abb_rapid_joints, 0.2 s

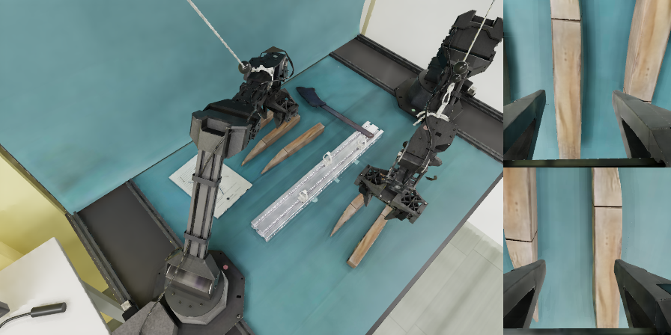R joints 16 35 -21 0 76 -170, -142 25 77, 0 0 -100, -100 -10 0, 47. L joints 29 35 -20 0 77 -157, 241 23 77, -1 3 -100, 99 10 0, 46. Camera -211 496 792, 42 -37 -83, -66 -75 0
T_ROB_R: MoveAbsJ [15.9,35.3,-21.1,0.2,75.8,-169.6], vmax, fine, tool0;
T_ROB_R: g_MoveTo 46.8;
T_ROB_L: MoveAbsJ [28.7,34.9,-20.4,0.3,77.3,-157.2], vmax, fine, tool0;
T_ROB_L: g_MoveTo 46.0;

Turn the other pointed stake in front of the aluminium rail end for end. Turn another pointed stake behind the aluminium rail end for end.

T_ROB_R: MoveAbsJ [17.0,37.0,-25.2,0.2,78.2,-169.1], vmax, fine, tool0;
T_ROB_R: g_MoveTo 47.1;
T_ROB_L: MoveAbsJ [27.7,33.5,-19.4,-0.1,77.1,-158.4], vmax, fine, tool0;
T_ROB_L: g_MoveTo 46.8;
